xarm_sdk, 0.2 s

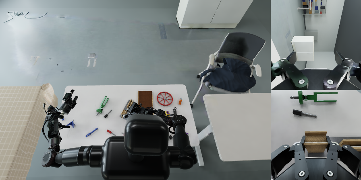R 403 93 71, 32 70 -64, 91 -42 0, 47. L 465 455 281, 95 -31 0, 0 0 100, 88. Camera -134 13 1267, 54 -1 -84, 1 -100 2
right.set_servo_cartesian([403.2, 92.7, 70.6, -179.7, -49.9, 65.1])
right.set_gripper_position(457)
left.set_servo_cartesian([464.6, 454.6, 281.0, 89.9, -0.1, 72.2])
left.set_gripper_position(850)

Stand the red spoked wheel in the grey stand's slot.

right.set_servo_cartesian([403.2, 92.7, 70.6, -179.5, -50.0, 64.9])
right.set_gripper_position(75)
left.set_servo_cartesian([464.5, 454.9, 281.1, 89.9, 0.0, 72.2])
